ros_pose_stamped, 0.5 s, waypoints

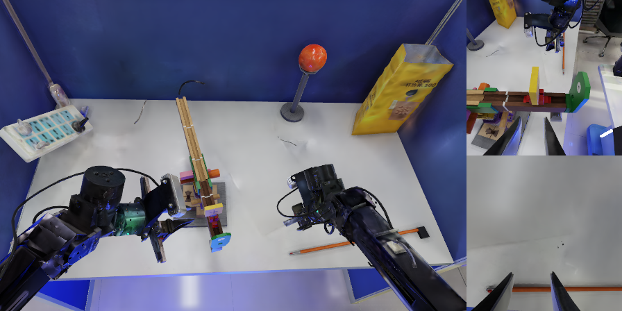R 303 -271 110, 35 -10 -93, 30 -93 22, 35. L 241 37 258, 25 -83 -49, -96 -27 -3, 19. Camera -2 9 853, 54 -10 -84, -6 -99 8
right_pose: {position: {x: 0.3035, y: -0.2708, z: 0.1096}, orientation: {x: 0.967, y: 0.171, z: 0.168, w: 0.082}}
right_gripper: {position: 0.0352}
left_pose: {position: {x: 0.2414, y: 0.0371, z: 0.2576}, orientation: {x: 0.683, y: -0.528, z: 0.411, w: 0.293}}
left_gripper: {position: 0.0189}

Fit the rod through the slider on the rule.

right_pose: {position: {x: 0.2704, y: -0.3282, z: 0.0834}, orientation: {x: 0.858, y: 0.505, z: -0.006, w: -0.094}}
right_gripper: {position: 0.0347}
left_pose: {position: {x: 0.2414, y: 0.0371, z: 0.2578}, orientation: {x: 0.683, y: -0.528, z: 0.410, w: 0.293}}
left_gripper: {position: 0.0198}
